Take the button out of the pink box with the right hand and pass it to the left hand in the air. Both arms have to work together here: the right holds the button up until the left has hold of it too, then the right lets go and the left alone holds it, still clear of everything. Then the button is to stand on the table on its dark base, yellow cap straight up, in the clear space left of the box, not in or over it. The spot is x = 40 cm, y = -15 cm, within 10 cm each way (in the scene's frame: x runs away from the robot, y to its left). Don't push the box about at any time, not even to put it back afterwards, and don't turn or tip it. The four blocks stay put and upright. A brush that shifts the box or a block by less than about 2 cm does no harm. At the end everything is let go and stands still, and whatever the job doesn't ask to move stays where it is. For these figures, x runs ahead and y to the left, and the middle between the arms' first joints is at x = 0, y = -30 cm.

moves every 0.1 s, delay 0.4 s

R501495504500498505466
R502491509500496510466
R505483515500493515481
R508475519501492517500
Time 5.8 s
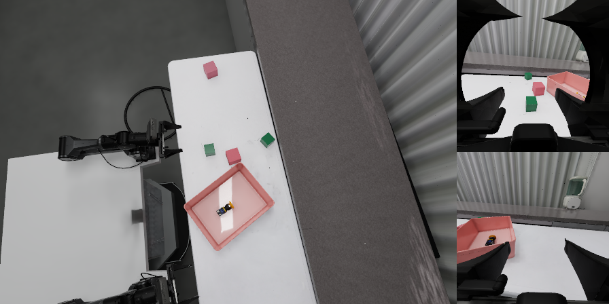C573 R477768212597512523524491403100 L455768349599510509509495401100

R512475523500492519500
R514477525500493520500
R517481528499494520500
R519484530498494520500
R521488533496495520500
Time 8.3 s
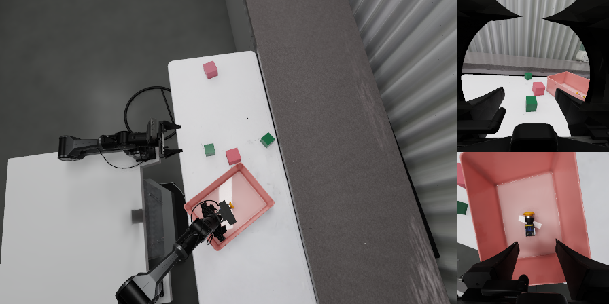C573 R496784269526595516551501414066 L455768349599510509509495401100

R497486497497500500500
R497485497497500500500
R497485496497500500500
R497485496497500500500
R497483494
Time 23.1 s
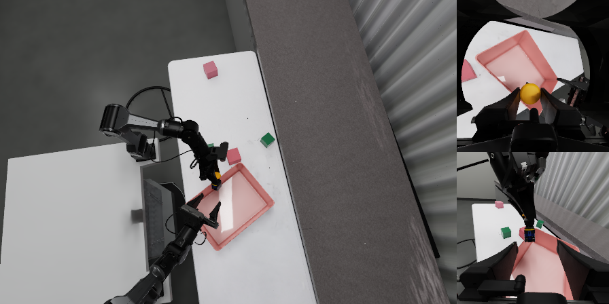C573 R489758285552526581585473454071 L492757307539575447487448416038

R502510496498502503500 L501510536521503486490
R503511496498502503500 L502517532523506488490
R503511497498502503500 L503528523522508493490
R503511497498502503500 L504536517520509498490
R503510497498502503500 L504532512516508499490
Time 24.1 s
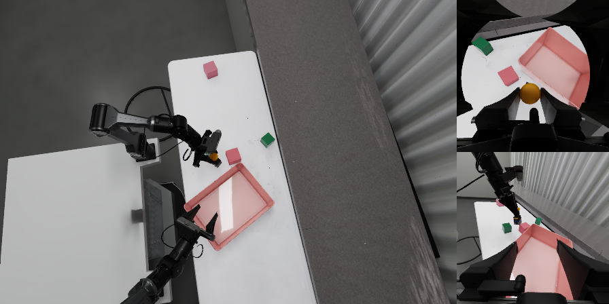C573 R487757276552527581585472455071 L489769328551582472471486405038

L503523503508506502490
L502523503507506503490
L502521503507506502490
L501518503506505502490
L501514503506504501490
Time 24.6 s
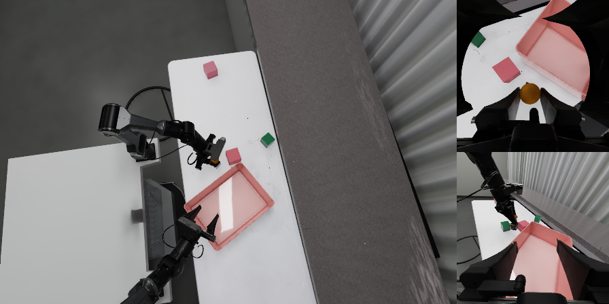C573 R487759275553530579584473453071 L489781329541588476464492407038

L501513503505504501490
L501512503505505501490
L500512502505505501490
L500512502505504501490
L501509502505504500490
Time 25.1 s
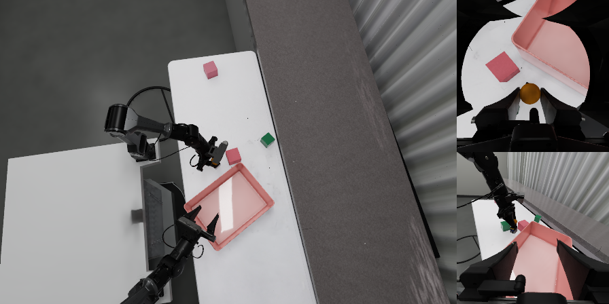C573 R487759275553530579584473453071 L489788329536591478461493408038

L500506503504503500490
L500504503504503499490
L500503503504503499490
L500503503504503499490
L500503503504503499490
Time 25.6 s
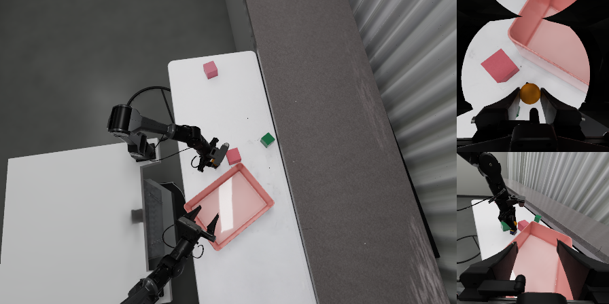C573 R487759275553530579584473453071 L490791329533592479459494409038

L500502502503503500490
hold
hold
hold
hold
hold
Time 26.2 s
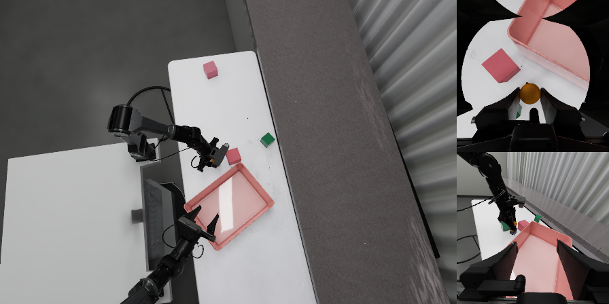C573 R487759275553530579584473453071 L490792330533592481457496410038

L500503500
L500506500
L500508500
L500509500
L500510499
L500510499
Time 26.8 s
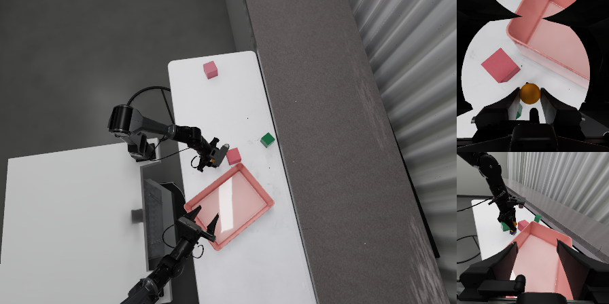C573 R487759275553530579584473453071 L490792330533593481456497410038

L500509499
L499509499
L499509499
L499510499
L498513499
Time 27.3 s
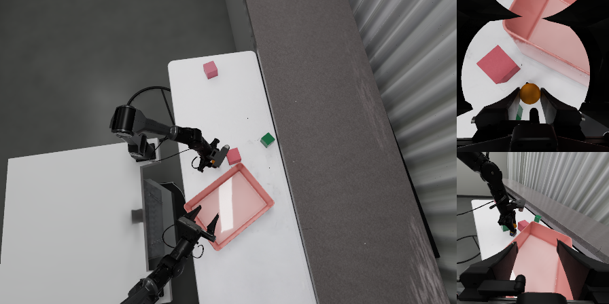C573 R487759275553530579584473453071 L490796330532593481455498411038

L497515500
L496517500
L500500500500500500490
L500500500
L499502500
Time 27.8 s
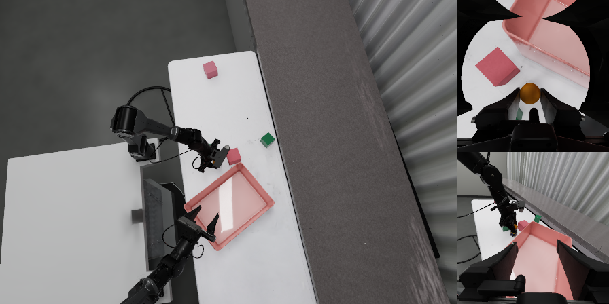C573 R487759275553530579584473453071 L491797330535592481456498410038

L498502500
L498502501
L498502501
L498502500500499501525
L498502500500499501525
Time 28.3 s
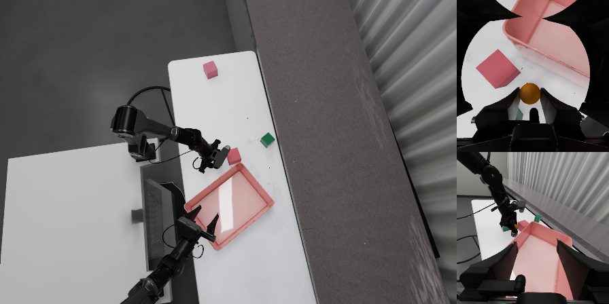C573 R487759275553530579584473453071 L492797330536591480455499411038

L498502500500500501520
hold
hold
hold
hold
L495485502
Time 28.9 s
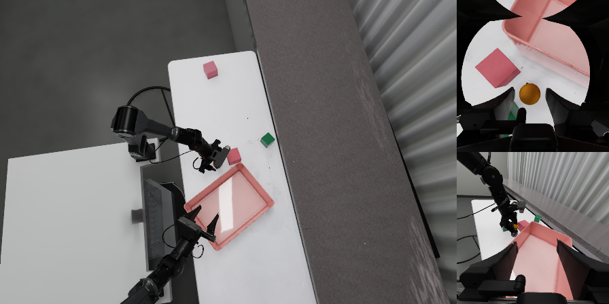C573 R487759275553530579584473453071 L491797330535592481455499411061

L489469505499500499500
L481451510
L477439514
L484455512
L492476508
L499492505
L502496503
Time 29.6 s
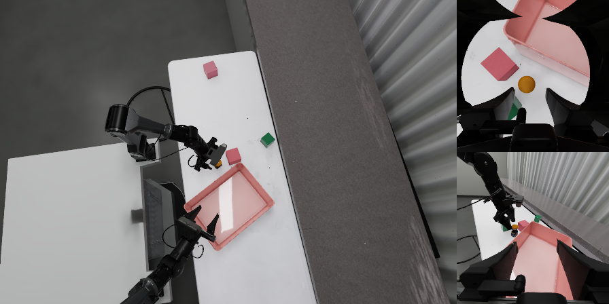C573 R487759275553530579584473453071 L486788331534592479454497411061

L503495503
L503495503
L503496502
L502497501
hold
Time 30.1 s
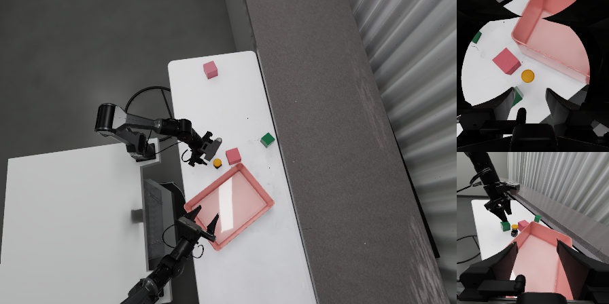C573 R487759275553530579584473453071 L483781333534592480454498411061

hold
hold
hold
hold
hold
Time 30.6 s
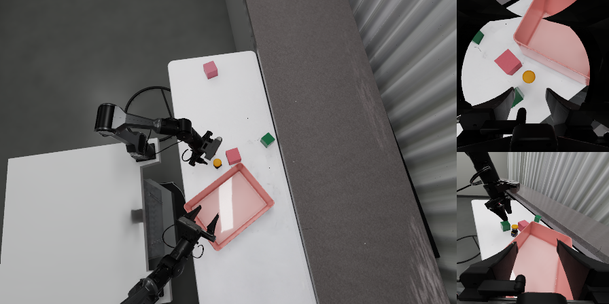C573 R487759275553530579584473453071 L484780333536591480455498411061

hold
hold
hold
hold
hold
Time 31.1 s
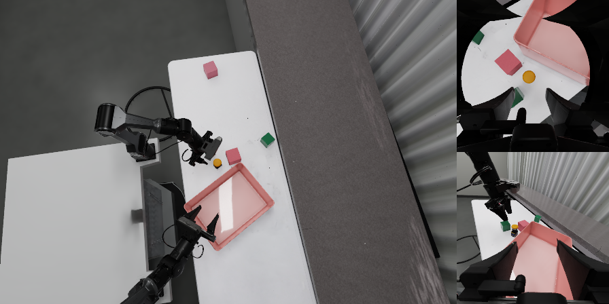C573 R487759275553530579584473453071 L484779333536591480455498411061

hold
hold
hold
hold
hold
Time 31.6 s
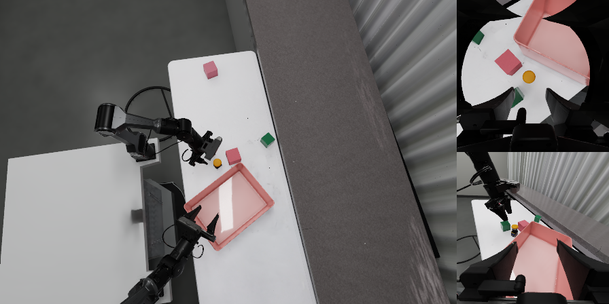C573 R487759275553530579584473453071 L484779333536591480455498411061

done
